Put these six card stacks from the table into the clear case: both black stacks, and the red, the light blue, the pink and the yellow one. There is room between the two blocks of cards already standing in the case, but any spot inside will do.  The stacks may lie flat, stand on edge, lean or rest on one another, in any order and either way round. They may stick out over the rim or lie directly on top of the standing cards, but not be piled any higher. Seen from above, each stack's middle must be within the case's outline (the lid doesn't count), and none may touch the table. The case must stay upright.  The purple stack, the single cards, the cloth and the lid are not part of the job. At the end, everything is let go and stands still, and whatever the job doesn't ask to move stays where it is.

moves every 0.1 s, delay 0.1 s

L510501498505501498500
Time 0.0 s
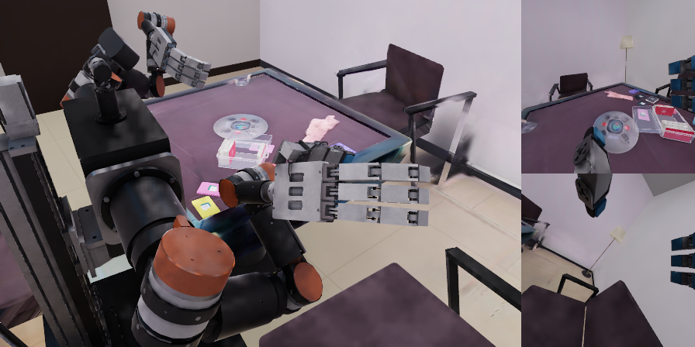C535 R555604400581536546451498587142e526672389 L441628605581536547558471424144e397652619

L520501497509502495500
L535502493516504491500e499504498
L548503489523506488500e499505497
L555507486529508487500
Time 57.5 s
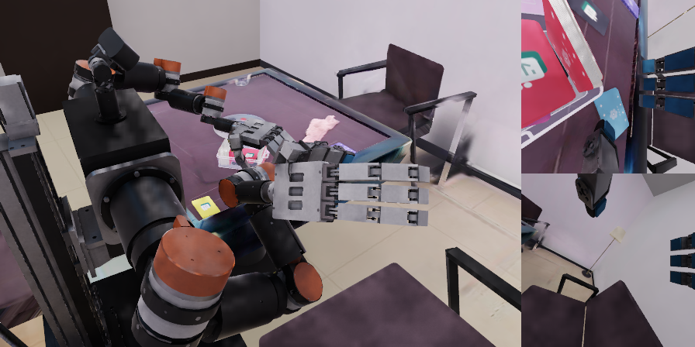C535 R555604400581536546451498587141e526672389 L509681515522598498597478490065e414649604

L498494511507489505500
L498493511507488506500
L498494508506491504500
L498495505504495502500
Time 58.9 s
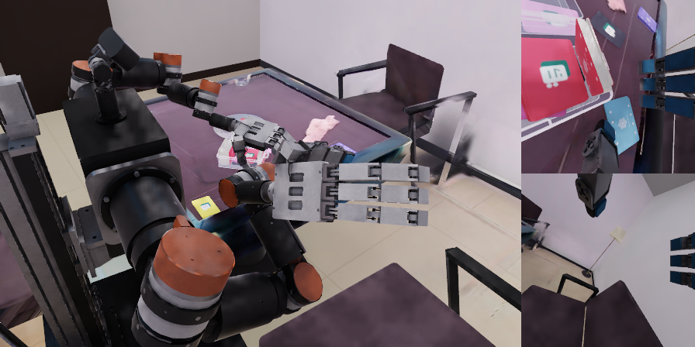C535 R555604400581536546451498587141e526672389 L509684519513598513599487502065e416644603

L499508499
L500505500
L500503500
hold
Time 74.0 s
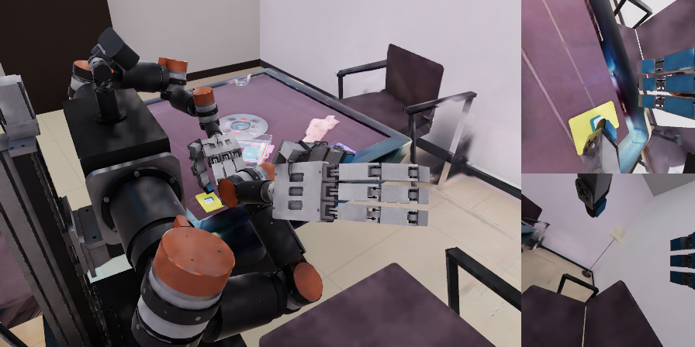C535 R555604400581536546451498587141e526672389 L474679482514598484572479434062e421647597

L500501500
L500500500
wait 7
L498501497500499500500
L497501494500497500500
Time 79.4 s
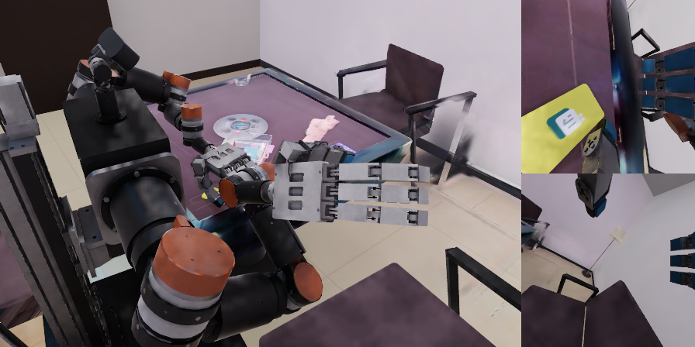C535 R555604400581536546451498587141e526672389 L484685479525596487589472464063e418660594

L508500516500497500500
L507500517500497500500
L505500517500497500500
L504500517
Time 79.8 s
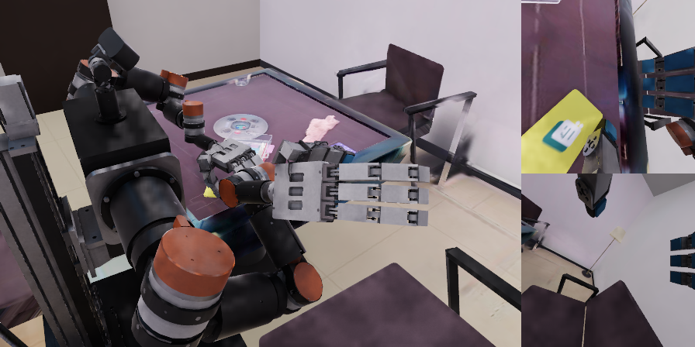C535 R555604400581536546451498587141e526672389 L488685487526596489591472469063e415660597

L502500514500498500500
L501500511
L500498506
L500497502
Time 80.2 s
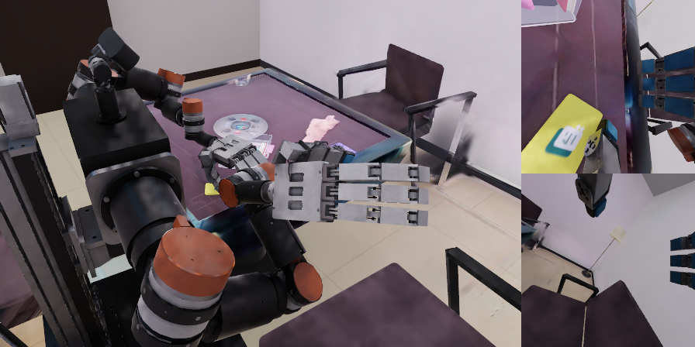C535 R555604400581536546451498587141e526672389 L488685491526596489592472471063e413659600

L500491499
L500484497
L499486501500506499500
L498491505499512498500e498492506
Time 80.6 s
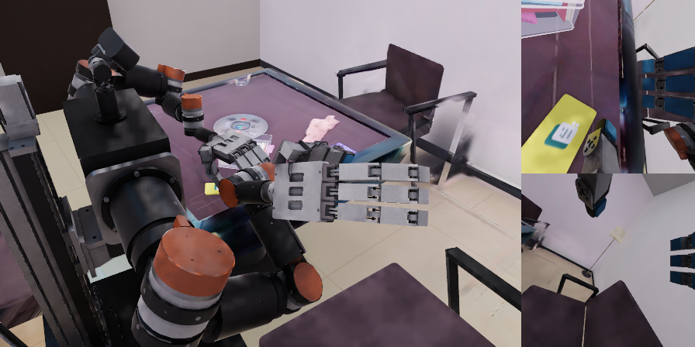C535 R555604400581536546451498587141e526672389 L487680491525596488590472467063e414654601

L498488513498519497500
L495483518498526498500
L492483523504529499500e518469493
L488482524508531499500e527466482
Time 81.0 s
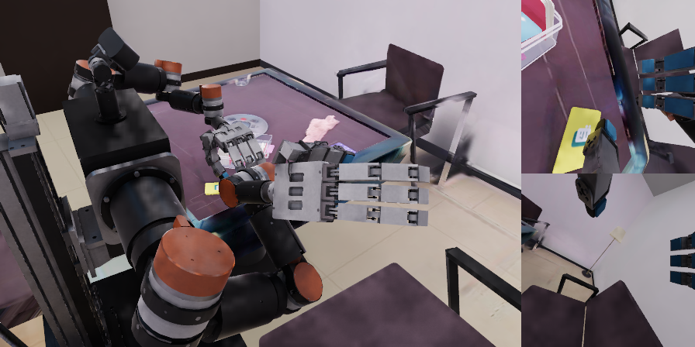C535 R555604400581536546451498587141e526672389 L484675497522595479573470439063e416650601

L490495521513526500500
L491510518516521500500
L494514510511513499500e515502478
L500515502506505498500
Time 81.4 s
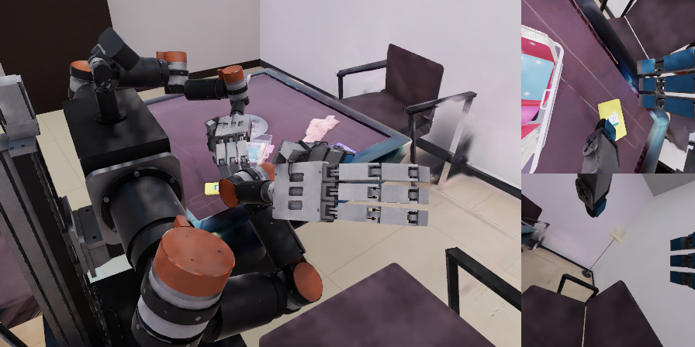C535 R555604400581536546451498587141e526672389 L479676506515598491545485412063e427640592

L500509501503502499500
hold
hold
hold
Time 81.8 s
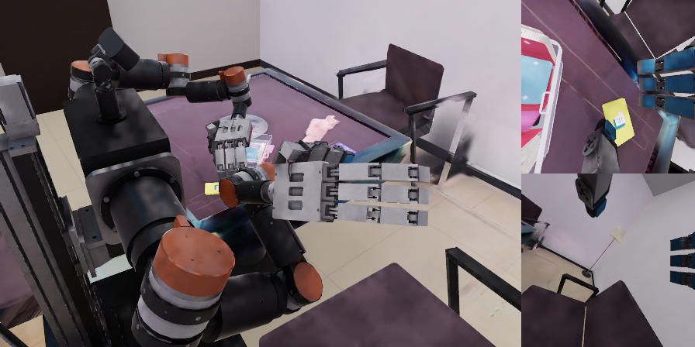C535 R555604400581536546451498587141e526672389 L479679507516599495542488410063e428641589

L498508498500503500500
L497516496499506500500
L498516495499505500500
L499514496e503519488
L499510499e500520492
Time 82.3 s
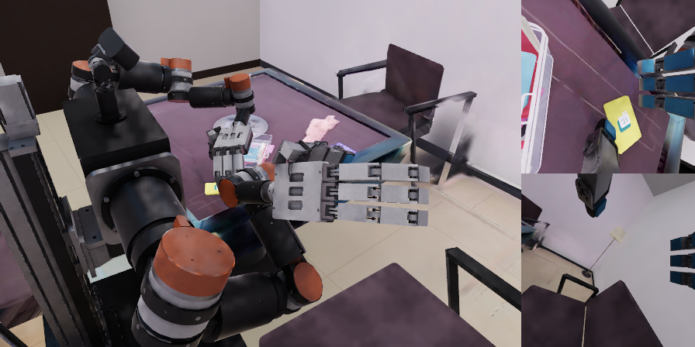C535 R555604400581536546451498587141e526672389 L478686505516598494536488408063e430645584

L500506499
L500504500
L500503500
Le500509495
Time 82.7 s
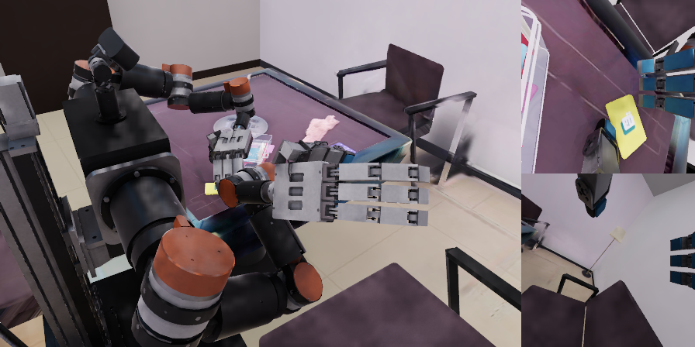C535 R555604400581536546451498587141e526672389 L478687505516599493536487408063e430649583

Le500508495
hold
hold
hold
